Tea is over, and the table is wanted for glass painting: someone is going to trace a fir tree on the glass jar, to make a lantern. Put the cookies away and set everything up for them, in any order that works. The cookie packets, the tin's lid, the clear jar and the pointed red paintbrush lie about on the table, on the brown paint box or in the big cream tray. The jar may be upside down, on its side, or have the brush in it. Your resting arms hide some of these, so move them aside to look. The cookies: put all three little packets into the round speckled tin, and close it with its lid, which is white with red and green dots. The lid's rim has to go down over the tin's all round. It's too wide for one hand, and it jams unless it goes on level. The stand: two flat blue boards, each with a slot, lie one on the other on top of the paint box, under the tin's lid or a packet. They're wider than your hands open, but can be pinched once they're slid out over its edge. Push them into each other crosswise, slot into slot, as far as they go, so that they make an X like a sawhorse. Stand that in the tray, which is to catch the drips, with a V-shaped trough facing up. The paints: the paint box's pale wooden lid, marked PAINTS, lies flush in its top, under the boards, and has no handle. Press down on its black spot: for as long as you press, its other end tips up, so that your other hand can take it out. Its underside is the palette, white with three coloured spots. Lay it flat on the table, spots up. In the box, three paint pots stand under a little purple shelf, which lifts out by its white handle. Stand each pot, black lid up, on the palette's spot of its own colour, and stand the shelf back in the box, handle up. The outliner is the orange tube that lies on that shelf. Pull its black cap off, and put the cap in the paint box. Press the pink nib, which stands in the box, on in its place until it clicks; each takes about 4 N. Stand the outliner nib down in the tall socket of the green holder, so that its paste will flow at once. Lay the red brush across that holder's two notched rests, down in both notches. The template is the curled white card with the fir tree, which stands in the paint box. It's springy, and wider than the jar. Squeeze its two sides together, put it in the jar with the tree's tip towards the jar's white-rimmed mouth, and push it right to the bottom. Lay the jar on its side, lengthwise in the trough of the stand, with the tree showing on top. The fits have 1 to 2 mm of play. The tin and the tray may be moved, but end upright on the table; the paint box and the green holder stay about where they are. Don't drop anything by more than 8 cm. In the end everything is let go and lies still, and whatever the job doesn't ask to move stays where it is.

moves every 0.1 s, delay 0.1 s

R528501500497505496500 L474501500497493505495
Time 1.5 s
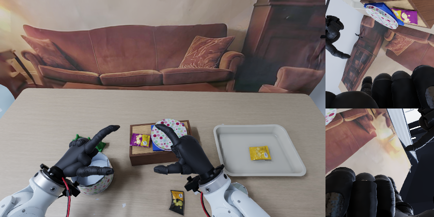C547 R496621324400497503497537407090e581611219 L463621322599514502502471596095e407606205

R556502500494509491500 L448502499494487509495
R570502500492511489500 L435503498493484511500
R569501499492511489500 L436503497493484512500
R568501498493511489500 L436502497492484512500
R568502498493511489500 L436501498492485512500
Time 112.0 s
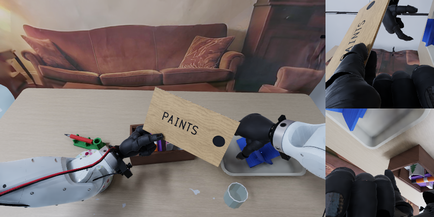C547 R562630335466594493518499402073e618575231 L499606329566427484553531579002e395574277

L507494484530522504500
L506493485530522507500e514504508
L506493485529521509500e511505505
L505492486529520510500
L505493484529520511500
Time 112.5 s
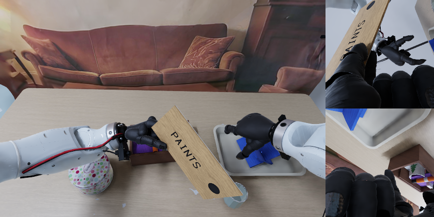C547 R562630335466594493518499402073e618575231 L502604319554459426581502558002e402575282

L505493484531518513500
L504493484531516513500
L503493483532514514500e492484502
L502494483533512515500e488485498
L502494484533508514500
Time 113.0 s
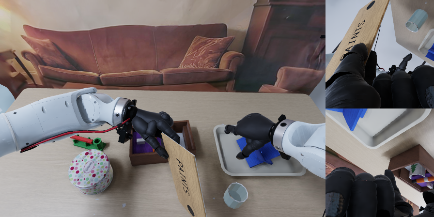C547 R562630335466594493518499402073e618575231 L504605310530520407595502531002e402568286

L502496483534507514500
L501499482535505512500
L502500482536504510500
L501503482537501507500
L502505482537500504500
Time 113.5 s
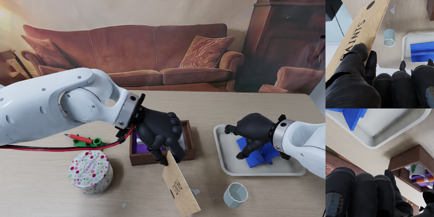C547 R562630335466594493518499402073e618575231 L504608304511581443595507529002e392561280

L501509480537499500500
L502513479536499497500
L502521477534499494500
L503526476534500492500e486517473
L502534474533501488500e489522472
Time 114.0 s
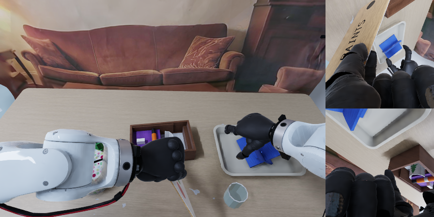C547 R562630335466594493518499402073e618575231 L504613301517599502593483532002e384565270

L503539473533503485500
L502546472534504483500e502537476
L502552472536505482500e512545481
L502561473528506486500e520547488
L501567476518505491500e525545492
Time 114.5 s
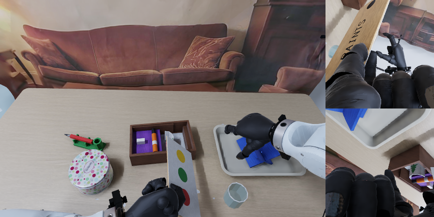C547 R562630335466594493518499402073e618575231 L506628295541574554584447509002e384578261

L499545487506502498500
L499516497
hold
hold
L501499498
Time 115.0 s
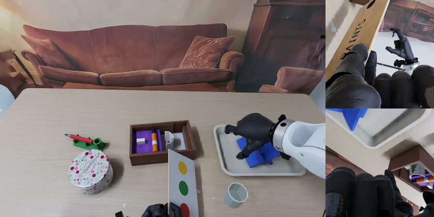C547 R562630335466594493518499402073e616577233 L506642291545566560582443501002e390588259

L501499498
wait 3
R474507512501501495500 L500513498496497510500
R449514525502502490500 L500527498493494520500
R426515530502501491500 L495522498495496513500
R428514531502501490500 L490514498
R429515530502501490500 L483518500
R430516530502502490500 L480522499
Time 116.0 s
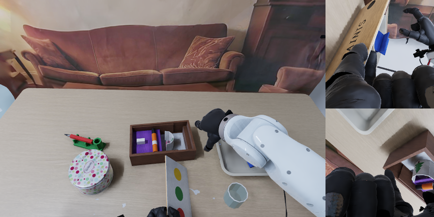C547 R538637348485599497513499401073e598597251 L504650290531576557590457508002e390588259

R431518530501502489500 L480524499
R432518530501502489500 L481525499
R459511518500501493500 L483527500
R486505504 L484529500
R502502500 L486530499
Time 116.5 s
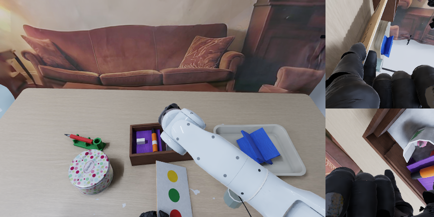C547 R511644360500600500509500400073e570603270 L497659290532575558590456508004e389589257

L488530499
L494522501499500502521
L498514503499500502520e503507495
L501503503500500501530e499503494
L501493505500499500520
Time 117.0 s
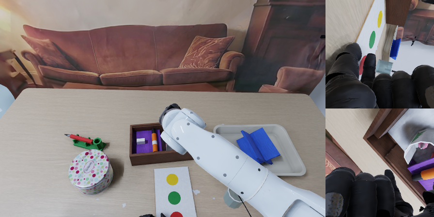C547 R511644360500600500509500400073e570603270 L495668291531576557590458508023e392592256

L498489506500500500525
L495489508500500501518
L492493507500499501513
L491497504500499501507
L491499502
